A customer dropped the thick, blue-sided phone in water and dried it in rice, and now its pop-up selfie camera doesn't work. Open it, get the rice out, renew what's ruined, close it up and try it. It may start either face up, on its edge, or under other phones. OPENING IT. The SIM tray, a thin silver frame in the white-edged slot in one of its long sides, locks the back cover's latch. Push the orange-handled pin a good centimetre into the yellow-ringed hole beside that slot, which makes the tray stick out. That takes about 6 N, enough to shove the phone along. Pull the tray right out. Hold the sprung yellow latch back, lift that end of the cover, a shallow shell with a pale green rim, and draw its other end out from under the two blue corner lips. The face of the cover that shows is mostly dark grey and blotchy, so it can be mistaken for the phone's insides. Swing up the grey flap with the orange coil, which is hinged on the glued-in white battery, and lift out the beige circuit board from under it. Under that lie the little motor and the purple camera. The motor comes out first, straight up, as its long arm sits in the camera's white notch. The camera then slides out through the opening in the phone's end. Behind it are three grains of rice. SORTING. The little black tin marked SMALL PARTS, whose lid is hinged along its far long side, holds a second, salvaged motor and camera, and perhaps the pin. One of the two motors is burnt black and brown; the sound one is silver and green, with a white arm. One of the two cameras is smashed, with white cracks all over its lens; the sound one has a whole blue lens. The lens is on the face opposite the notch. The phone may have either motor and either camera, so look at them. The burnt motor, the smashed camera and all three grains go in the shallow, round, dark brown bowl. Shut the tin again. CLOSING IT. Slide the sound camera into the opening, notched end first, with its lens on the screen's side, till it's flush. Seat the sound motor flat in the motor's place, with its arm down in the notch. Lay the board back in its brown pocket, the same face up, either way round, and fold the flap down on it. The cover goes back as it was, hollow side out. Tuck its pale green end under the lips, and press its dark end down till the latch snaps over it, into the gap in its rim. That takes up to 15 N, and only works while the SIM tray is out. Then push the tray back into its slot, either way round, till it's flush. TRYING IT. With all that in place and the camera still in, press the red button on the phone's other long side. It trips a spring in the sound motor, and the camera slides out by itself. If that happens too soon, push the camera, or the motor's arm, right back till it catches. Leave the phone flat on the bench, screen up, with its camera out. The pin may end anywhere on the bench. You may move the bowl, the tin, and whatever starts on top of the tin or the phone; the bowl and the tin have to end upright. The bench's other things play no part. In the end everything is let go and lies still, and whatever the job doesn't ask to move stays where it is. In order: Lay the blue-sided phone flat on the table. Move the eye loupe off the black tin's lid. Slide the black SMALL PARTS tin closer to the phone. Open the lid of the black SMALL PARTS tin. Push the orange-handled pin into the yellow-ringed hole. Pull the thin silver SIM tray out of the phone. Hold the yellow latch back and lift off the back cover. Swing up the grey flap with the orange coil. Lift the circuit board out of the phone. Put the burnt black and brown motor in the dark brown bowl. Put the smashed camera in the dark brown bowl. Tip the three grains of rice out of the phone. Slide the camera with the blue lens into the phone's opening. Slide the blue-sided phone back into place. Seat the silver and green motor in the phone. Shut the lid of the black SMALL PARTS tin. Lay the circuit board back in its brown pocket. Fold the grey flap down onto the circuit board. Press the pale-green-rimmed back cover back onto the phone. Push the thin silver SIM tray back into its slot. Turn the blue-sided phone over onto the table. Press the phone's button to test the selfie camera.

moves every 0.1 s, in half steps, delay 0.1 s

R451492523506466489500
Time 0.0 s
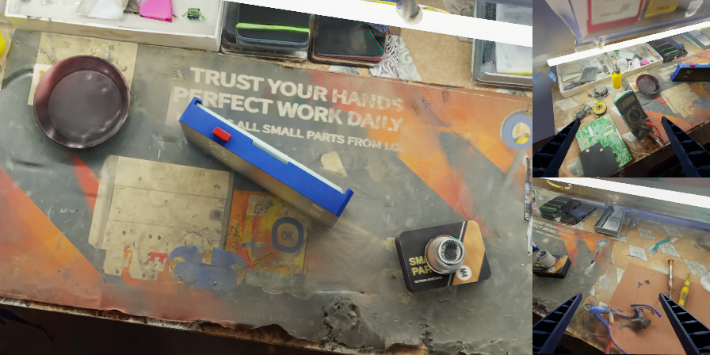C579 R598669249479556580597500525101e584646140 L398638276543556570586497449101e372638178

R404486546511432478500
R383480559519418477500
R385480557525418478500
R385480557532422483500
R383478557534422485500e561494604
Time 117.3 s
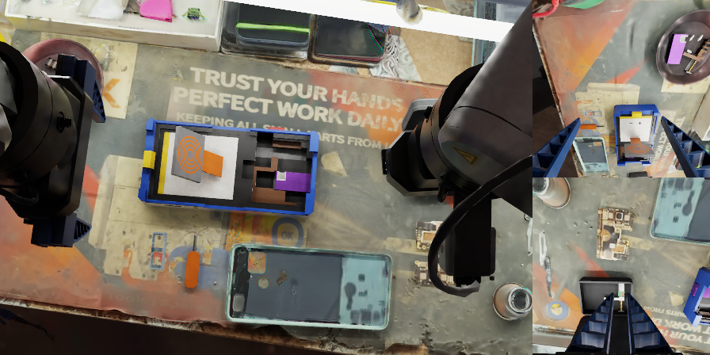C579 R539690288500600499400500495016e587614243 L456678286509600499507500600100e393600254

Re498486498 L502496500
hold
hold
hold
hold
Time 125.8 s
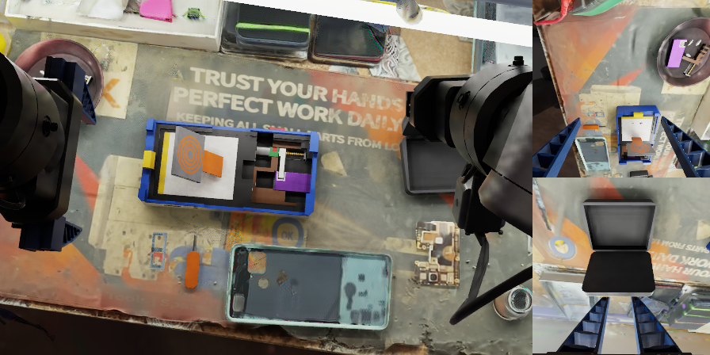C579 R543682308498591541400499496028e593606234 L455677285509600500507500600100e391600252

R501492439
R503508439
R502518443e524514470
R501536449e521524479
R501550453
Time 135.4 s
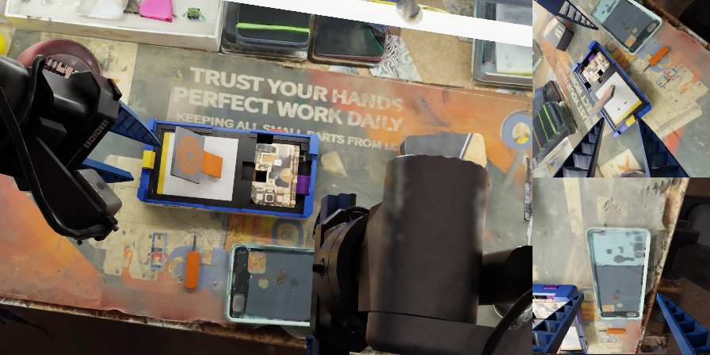C579 R509691259484599500493499400095e585609243 L469680289560579494442538428038e382609248

L517508508435428483489
L527510506446444490489
L537510503459460494494
L554492496480480501500e522508527
L564476495495494509500e531498532
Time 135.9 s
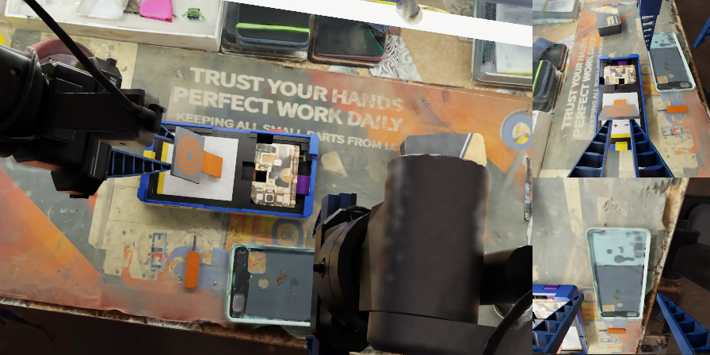C579 R509691259484599500492499400095e585609243 L476681290571570493491500400021e384611251

Re498488498 L577480491503504510500
Re496486499 L579496491503504510500
L576520491501502510500
L570534492501502510500
L554552494502502512500
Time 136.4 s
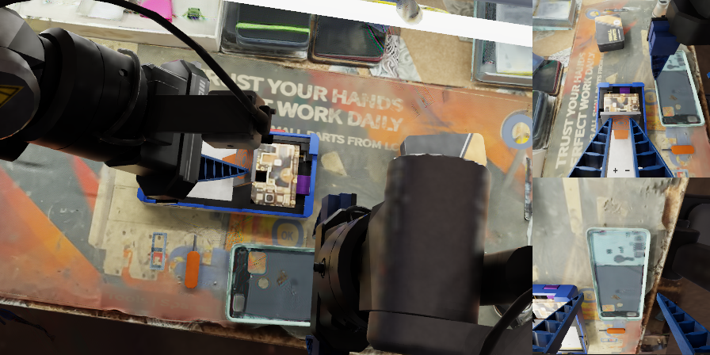C579 R509691259484599500492499400095e585608243 L495681289565576494492499400021e395610261

L542564496502502512500
L524554497501500510500e534524523
L510540497501500506500e518524514
L504520497
L502508500
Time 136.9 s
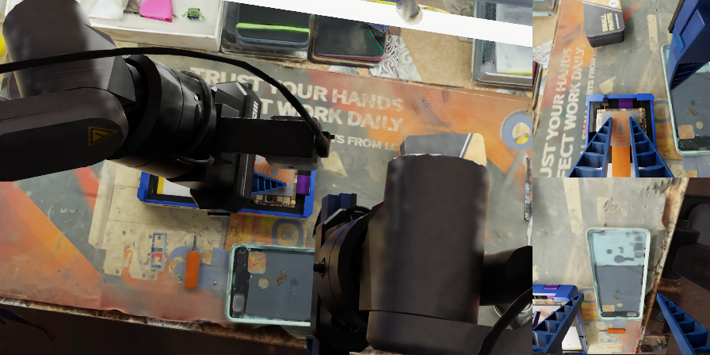C579 R509691259484599500492499400095e585607243 L502692288559581494491499400021e405613267

L474478504
L450452503
L464464505
L492488501
hold
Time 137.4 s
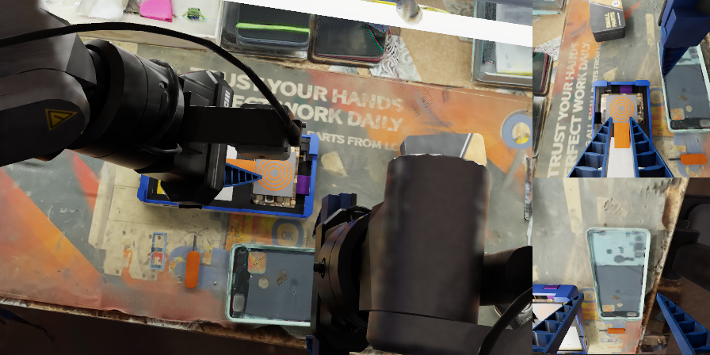C579 R509691259484599500492499400095e585607243 L496687289559581495492499400021e400611264

hold
R498522500 L484490498500500498522
R498544502 L468482501499500496522
R501542496 L456482506499500496535
R501526494 L454486505499500496524
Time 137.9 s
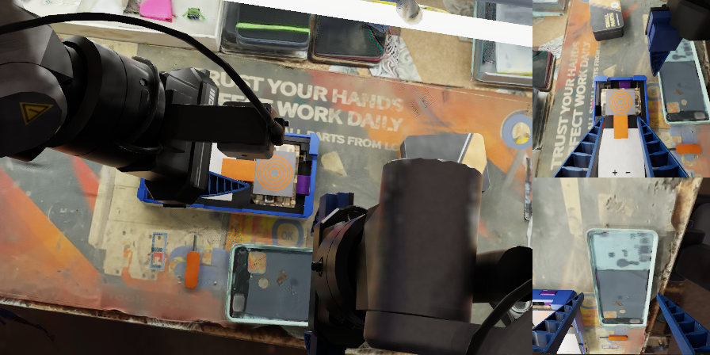C579 R509695260484599501492500400095e584609244 L492684289560580494491500400046e396611262

R499512496500498500472 L446490506499498494535
R499506496500498500472 L438496507497498494524
R500502498500500500483 L412518509497498492527
R500502498500500500492 L391536514498498488516
R500502498500500500492 L426532509497496492509e461528465
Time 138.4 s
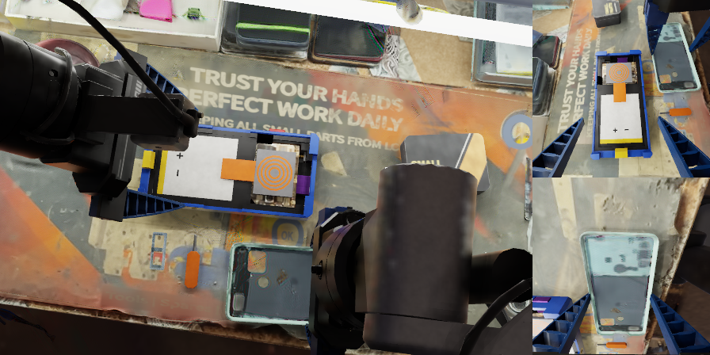C579 R509697260484599501493500400076e584610244 L475684290565576493489500401096e386613254

R500502498500500500492 L476514503498496498500e486518490
hold
hold
hold
R500472498 L498518500
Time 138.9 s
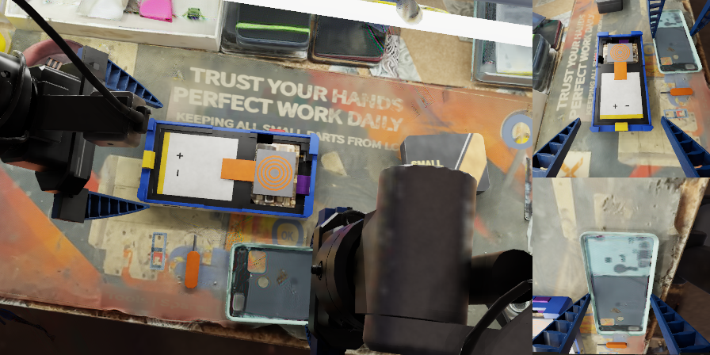C579 R509697260484599501493500400076e584610244 L469687291567574494491500400100e382616250

R500442498 L498534500
R468426545503500504490 L498542502
R440428585503502510490 L498544500
R422450604504502512490 L498530500
R420474606504502512490 L496516501
